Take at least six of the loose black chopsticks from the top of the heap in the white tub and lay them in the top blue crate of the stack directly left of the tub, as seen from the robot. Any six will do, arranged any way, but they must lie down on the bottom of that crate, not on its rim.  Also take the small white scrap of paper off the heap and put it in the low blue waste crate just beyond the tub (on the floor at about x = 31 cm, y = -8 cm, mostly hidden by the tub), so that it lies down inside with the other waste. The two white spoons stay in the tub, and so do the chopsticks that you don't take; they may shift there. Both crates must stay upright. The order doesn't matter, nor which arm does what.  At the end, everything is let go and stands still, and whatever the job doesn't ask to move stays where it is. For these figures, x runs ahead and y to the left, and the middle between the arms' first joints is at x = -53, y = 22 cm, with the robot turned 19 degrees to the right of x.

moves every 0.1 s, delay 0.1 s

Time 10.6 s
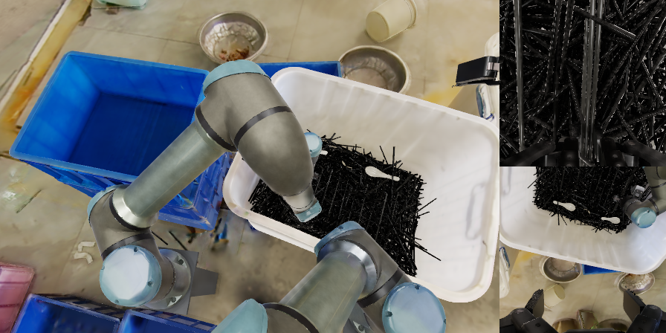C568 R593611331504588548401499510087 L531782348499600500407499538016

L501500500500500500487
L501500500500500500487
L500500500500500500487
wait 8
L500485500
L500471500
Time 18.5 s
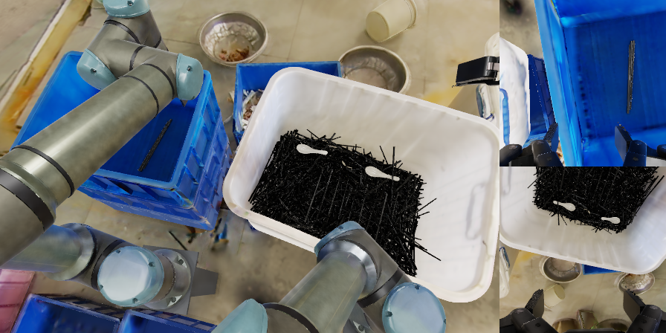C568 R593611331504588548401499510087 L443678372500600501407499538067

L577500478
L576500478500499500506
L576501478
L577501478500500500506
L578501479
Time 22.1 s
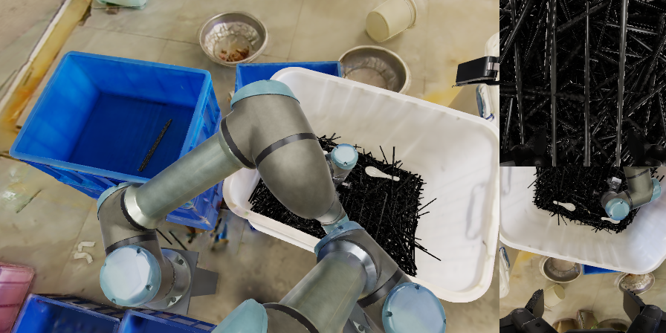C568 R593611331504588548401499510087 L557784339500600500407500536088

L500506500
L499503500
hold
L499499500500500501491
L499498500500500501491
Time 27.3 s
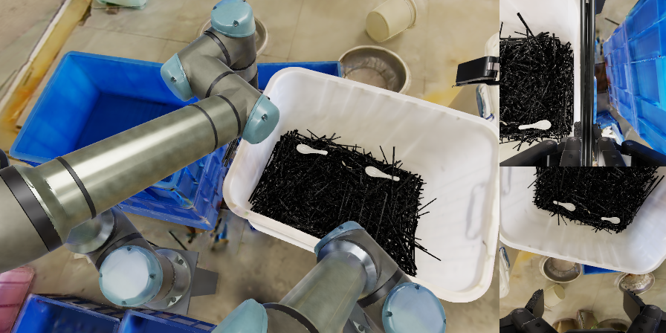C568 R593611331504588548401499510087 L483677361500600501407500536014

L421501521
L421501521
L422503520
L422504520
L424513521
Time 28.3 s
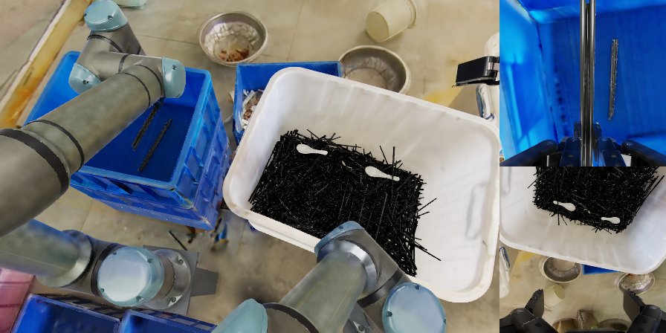C568 R593611331504588548401499510087 L417692379500600501407499536014

L483580503
L490582501
L498583499
L499582499
L500570499
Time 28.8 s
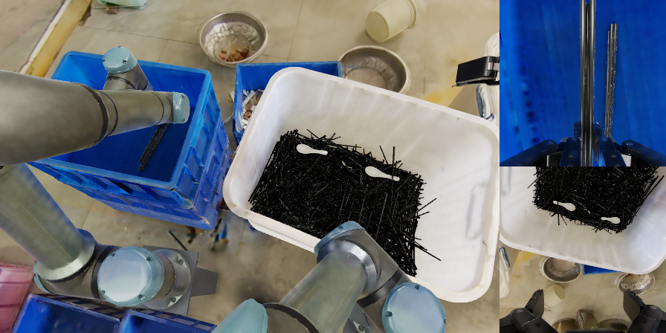C568 R593611331504588548401499510087 L410727381500600501407499536014

L500558499
L500541499
L500534498
L500518499
L500509499
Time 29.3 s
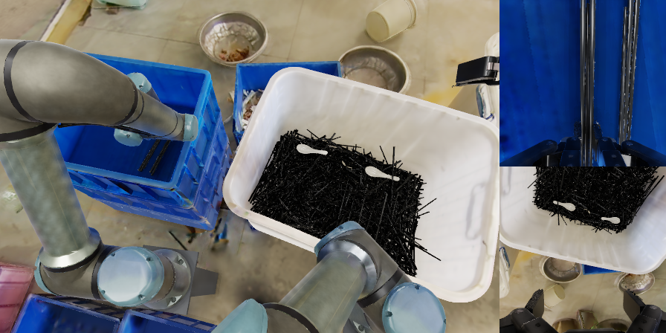C568 R593611331504588548401499510087 L410750380500600501407499536014

hold
hold
hold
R499515503498497499500 L500501499500500500514
R498530506497494499500 L500501500500500500514
R496555511495489498491 L500499500500500500527
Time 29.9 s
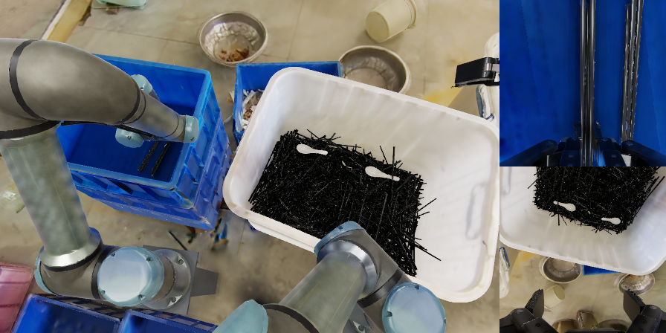C568 R593614331504588547400500508087 L410750381500600501407499536017

R495567513494487498491 L500498500499500500520
R493578515492485497485 L500485499500500500513
R494579515491485497493 L500472501
R493580515492485496488 L500451500
R494580515492485497494 L500440500
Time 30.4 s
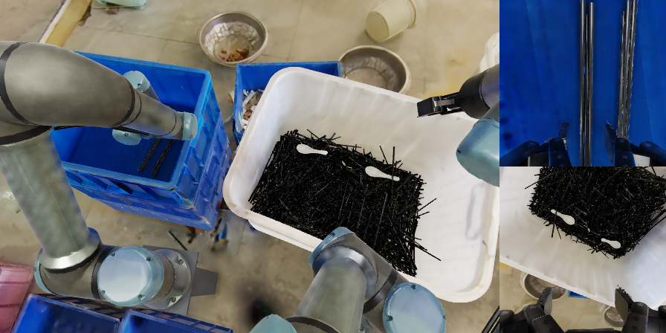C568 R590649338498593536401504485071 L410742380500600500407500536041

R493580516493485497488 L500428501
R494580516492485497494 L500427501
R492581516492485497488 L500425501
R492580516492485497494 L500425501
R492580517492485497487 L500427501
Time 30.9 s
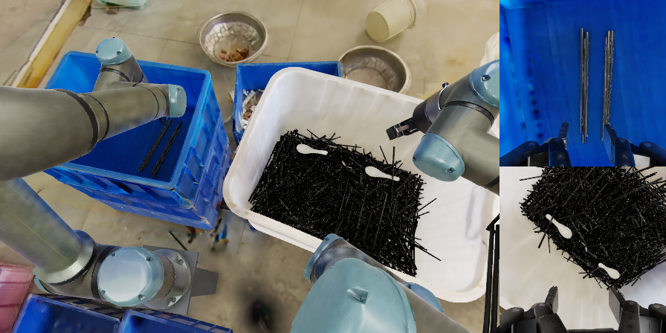C568 R587685345496597524408505462054 L410709380500600500407500536041

R493579517492485497493 L500430501
R492580517491484496487 L500443500
R492580517491484496493 L500454501
R491579519492483496487 L500476500
R492578520492483497492 L500489501
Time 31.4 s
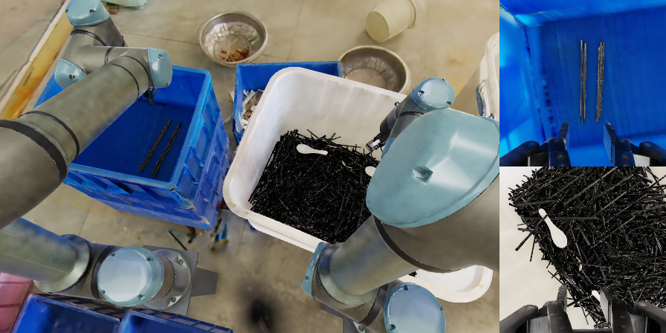C568 R584717352497599512419504442040 L410686380500600501407500536041

R492578518492483497487
R493577516491484497493
R495574511494490498494
R496570508498496499500
R498559503
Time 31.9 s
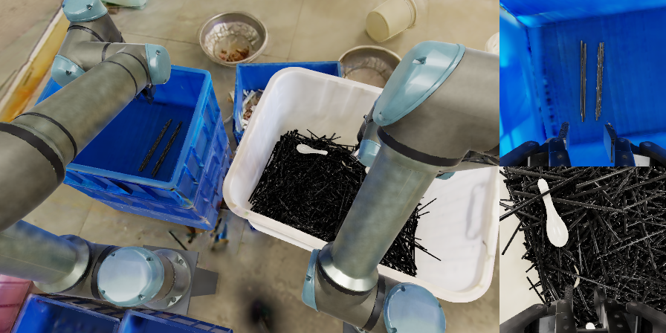C568 R581752360500600500433500425026 L410685381500600501407500536041

R499549501
R500527500
R500512500
hold
hold
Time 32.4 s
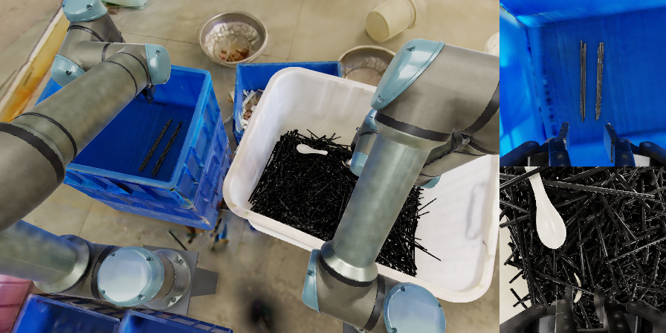C568 R581767360500600500433500425026 L410685381500600501407499536041

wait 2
R500510501
R501521501
R501529502
R501529502
R501522502
R500516501
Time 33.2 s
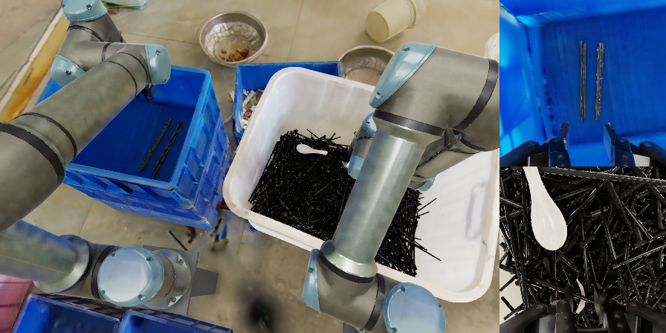C568 R581778361500600500433500425026 L410685381500600501407499536041

R500509500
R500507500
R500503500
hold
hold
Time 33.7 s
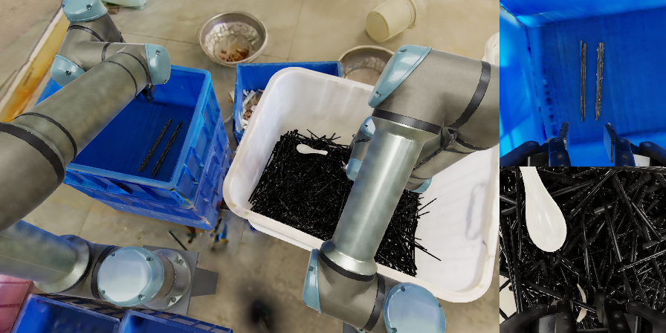C568 R581781361500600500433500425026 L410685381500600501407499536041

hold
hold
R500501500
hold
R500502500
R500502500
R500502500
hold
R500501500
R500502500
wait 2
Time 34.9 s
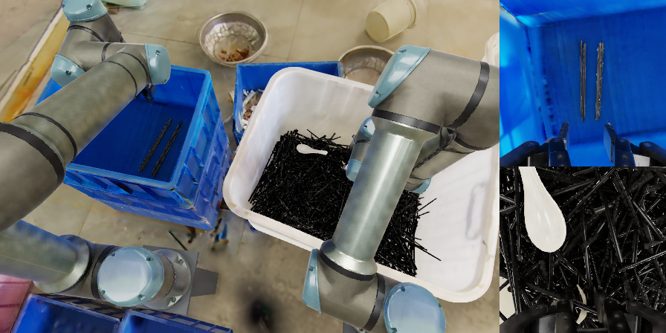C568 R581782361500600500433500425026 L410685381500600501407499536041

R500501500
hold
hold
R500501500
hold
R500502500
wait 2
R500501500
hold
R500501500
R500501500
hold
R500502500
R500500500
hold
R500500500
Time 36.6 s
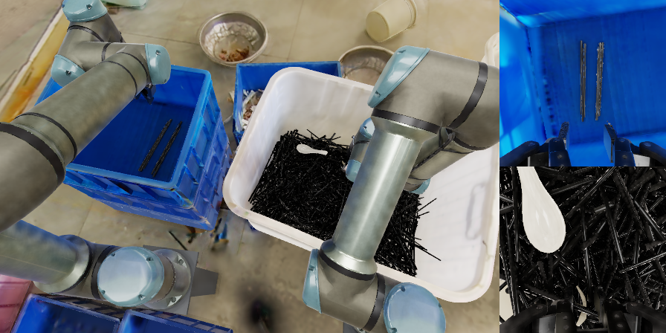C568 R581783360500600500433500425026 L410685381500600501407499536041

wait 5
R500502500
hold
hold
R500500500
R500500500
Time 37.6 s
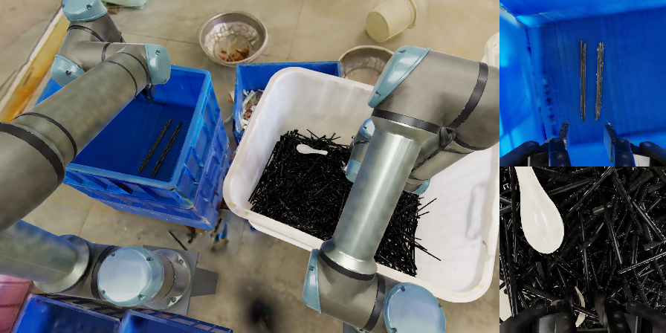C568 R581783360500600500433500425026 L410685381500600501407499536041

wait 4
R500501500
R500502500
hold
R500500500
R500500500
hold
hold
hold
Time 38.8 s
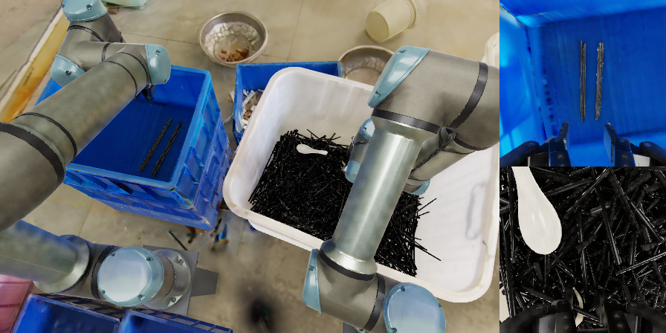C568 R581783360500600500433500425026 L410685381500600501407499536041

hold
R500500501
R500501501
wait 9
R500499499
R500499499500500500473
R500500499500500500473
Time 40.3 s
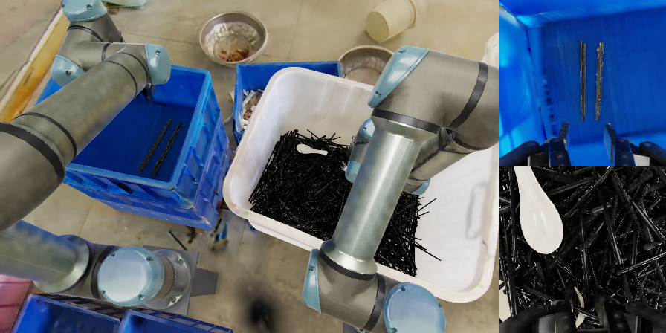C568 R581783360500600500433500425026 L410685381500600501407499536041

R500500500500500500474
R500500500
R500500500
R500498499
R500498499500500500514
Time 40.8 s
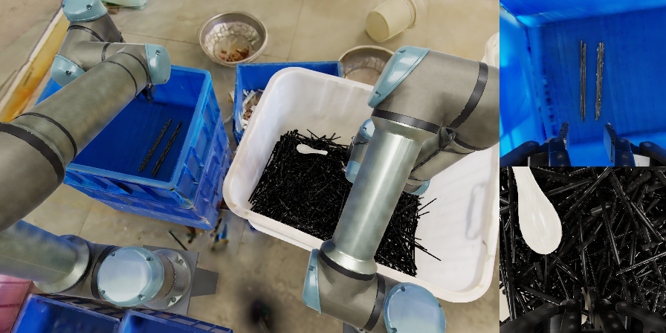C568 R581782359500600500433500425010 L410685381500600501407499536041

hold
hold
R500499501500500500491
R500499501500500500486
R500499500500500500487
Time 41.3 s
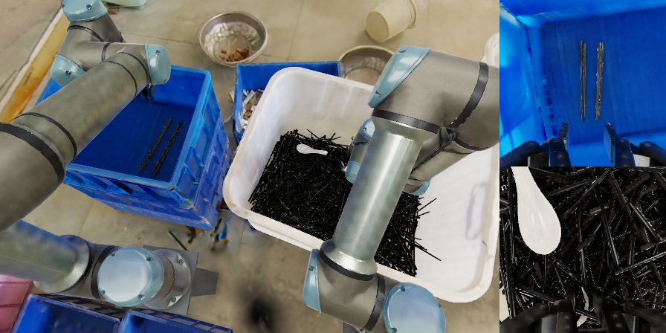C568 R581782360500600500433500425010 L410685381500600501407499536041

hold
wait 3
R500485500
R500471500
R500447500498500501500
R500435500497500502500
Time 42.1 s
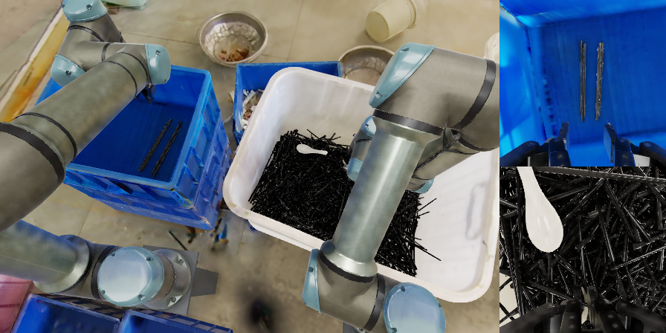C568 R581775360500600500433500425010 L410685381500600501407499536041

R500423500497500502500
R500422499
R500420499498500501500
R500420499498500502500
R500421499497500502500
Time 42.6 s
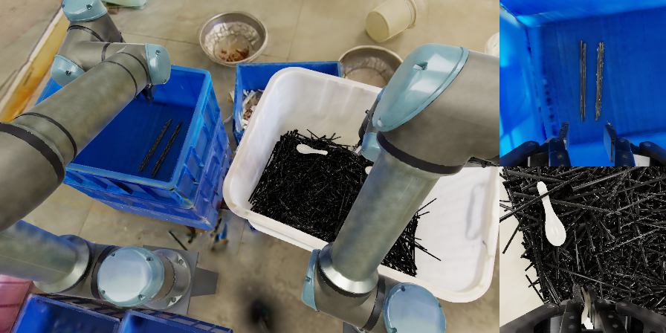C568 R581741360497600496433496426010 L410685381500600501407499536041

R500421500
R499421506497500501500
R498422511497500501500
R496428527497500502500
R494435539497500502500
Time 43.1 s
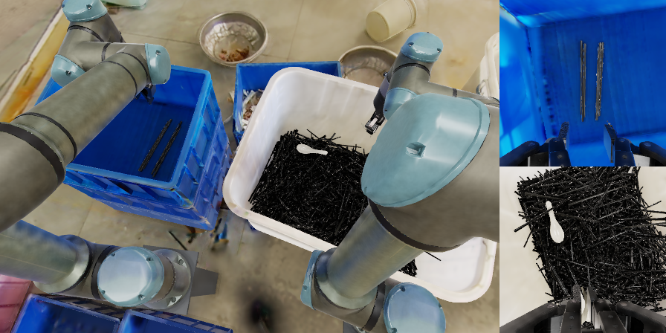C568 R580702363495600492434490426010 L410685381500600501407499536041

R490452558497500502500
R489467566496500502500
R487485574497500502500
R488493576497500502500
R487502578497500502500
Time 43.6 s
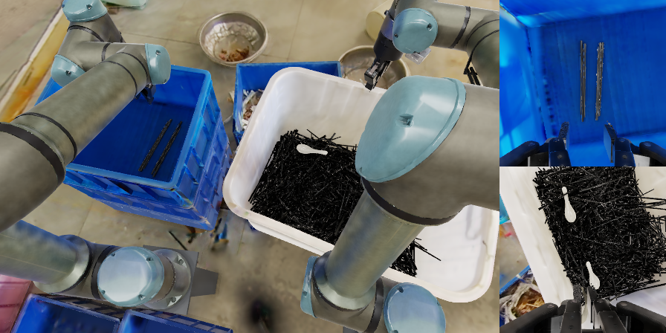C568 R576687390492599488434486426010 L410685381500600501407499536041

R487504578497500502500
R487514576497500502500
R488522574497500502500
R489540565497500501500
R490551558
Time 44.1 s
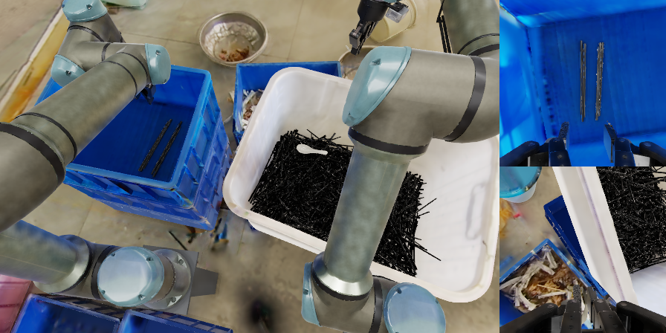C568 R571692425490598484434481427010 L410685381500600501407499536041

R492567541
R495573530
R497580514
R498581508
R499582501
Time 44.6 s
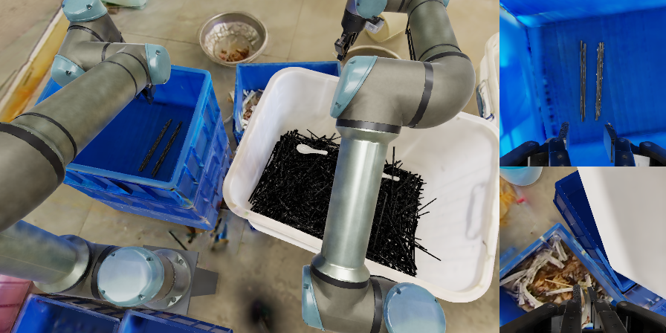C568 R568721441490598483434480427010 L410685381500600501407499536041

R499583499
R499582498
R499582498
R499571499
R499561499
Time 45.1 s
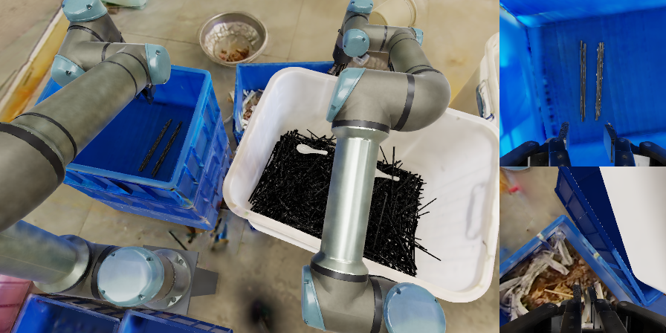C568 R568757441490598483434480427010 L410685381500600501407499536041

R499547499
R499541499
R499524499
R499512499
R499503499
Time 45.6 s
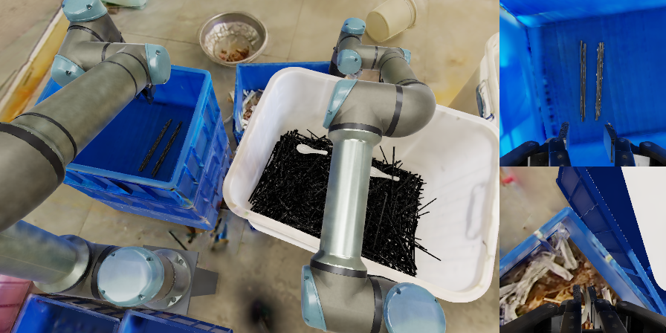C568 R568775441490598483434480427010 L410685381500600501407499536041

hold
R499502499
R499503498
R499502498
hold
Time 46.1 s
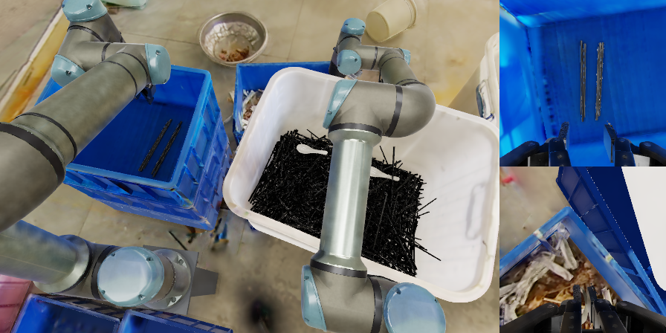C568 R568775441490598483434480427010 L410685381500600501407499536041

hold
hold
hold
R500500500499500501517
R500499500499500501517
R501498501500500501529
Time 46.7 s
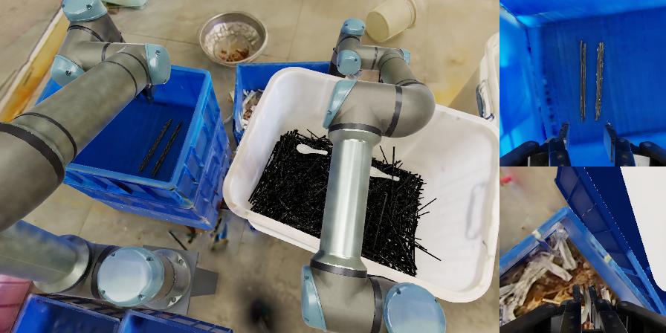C568 R567775440489598482435479427023 L410685381500600501407499536041

R502497500500500500516
R501483501500500500512
R501469502
R501451502
R500443501
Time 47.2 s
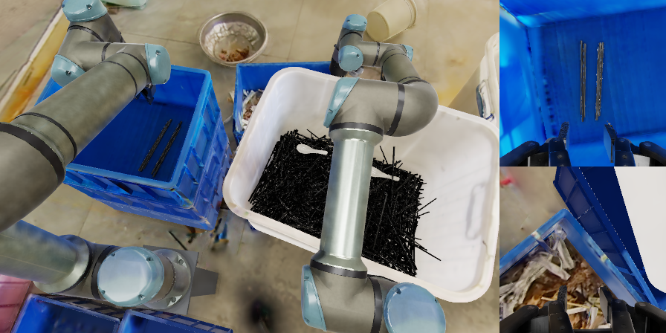C568 R568767440489598481435479427039 L410685381500600501407499536041

R500445501
R500454501
R500474501
R500487501
R500497501
